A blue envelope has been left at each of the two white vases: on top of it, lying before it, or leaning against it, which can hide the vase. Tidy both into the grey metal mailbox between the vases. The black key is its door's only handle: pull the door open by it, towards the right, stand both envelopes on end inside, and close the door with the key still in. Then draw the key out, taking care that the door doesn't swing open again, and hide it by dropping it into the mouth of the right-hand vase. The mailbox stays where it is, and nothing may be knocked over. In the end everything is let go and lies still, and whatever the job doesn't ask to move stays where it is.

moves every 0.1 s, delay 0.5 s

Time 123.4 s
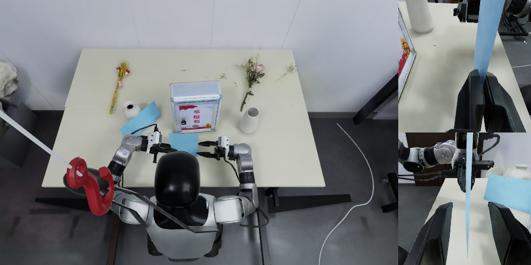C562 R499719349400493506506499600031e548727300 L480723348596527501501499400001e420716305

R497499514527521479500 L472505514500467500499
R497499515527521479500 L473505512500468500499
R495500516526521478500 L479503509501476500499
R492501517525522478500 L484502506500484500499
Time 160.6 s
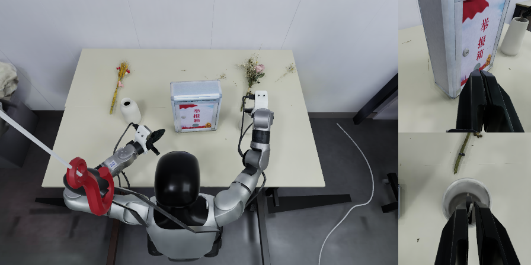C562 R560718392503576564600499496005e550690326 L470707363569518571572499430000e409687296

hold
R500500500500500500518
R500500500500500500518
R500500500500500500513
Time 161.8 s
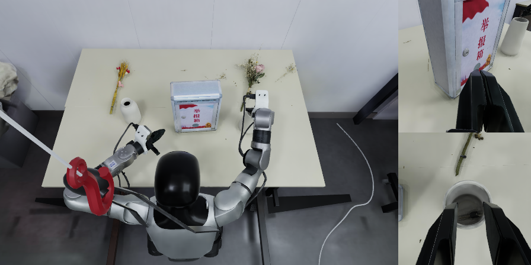C562 R560717392502576565600500496021e550690326 L470707363569518571572499430000e409687296

R502496495504498500529 L500500500500500500540
R503492490507495500529 L500500500500500500540
R504484479515490501516 L500500500500500500539
R502476473521486502500 L500500500500500500519
R500474476521487502500 L500500500500500500506
R496472485519489502500
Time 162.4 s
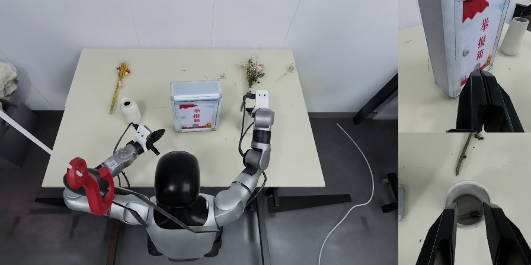C562 R560717392502576565600500497027e551691325 L470707363569518571572499430005e409687296

R497480494512494501500
R500489497506498501500
R501494499
R502498498
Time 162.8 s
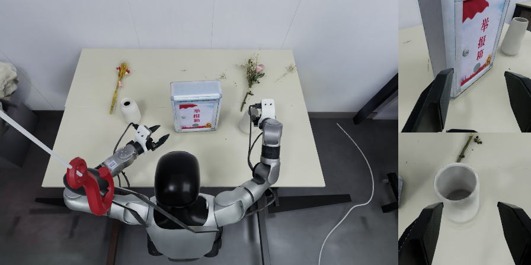C562 R563715384495566575600500506049e559698316 L470707363569518571572499430050e409687296

R502499498
R503500498e503497496
R503501499
R501502500
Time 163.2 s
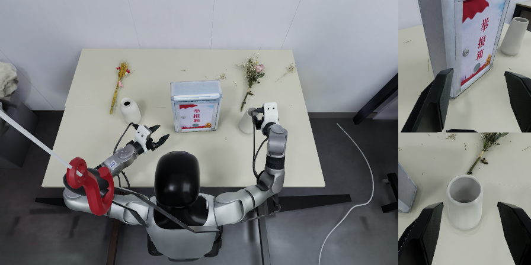C562 R562709382488555582599500514049e563701310 L470707363569518571572499430050e409687296

R500503500
hold
hold
hold
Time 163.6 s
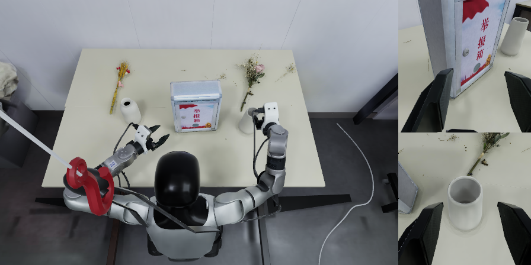C562 R562708381488555583599501514049e563701310 L470707363569518571572499430050e409687296

hold
hold
hold
hold
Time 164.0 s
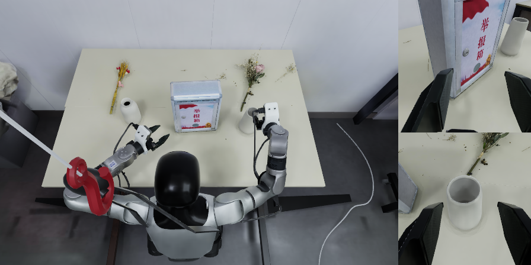C562 R563709381488555583599501514049e563700309 L470707363569518571572499430050e409687296

hold
hold
hold
hold
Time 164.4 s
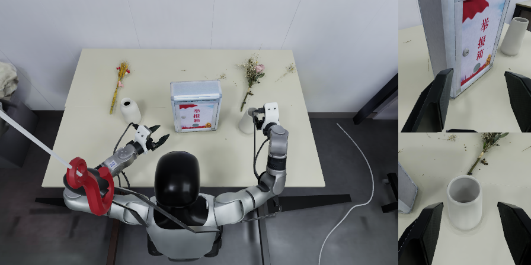C562 R563709381488555583599501514049e563700309 L470707363569518571572499430050e409687296

hold
hold
hold
hold
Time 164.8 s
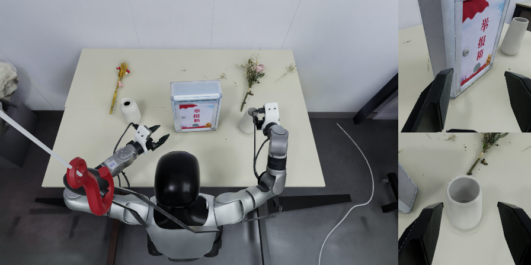C562 R563709381488555583599501514049e563700309 L470707363569518571572499430050e409687296

hold
hold
hold
hold
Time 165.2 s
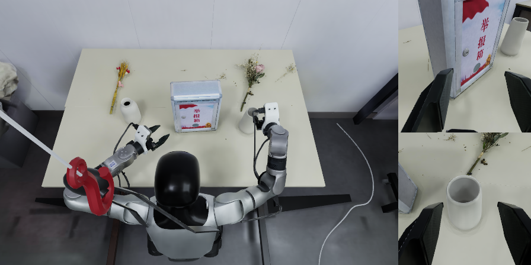C562 R563709381488555583599501514049e563700309 L470707363569518571572499430050e409687296

done
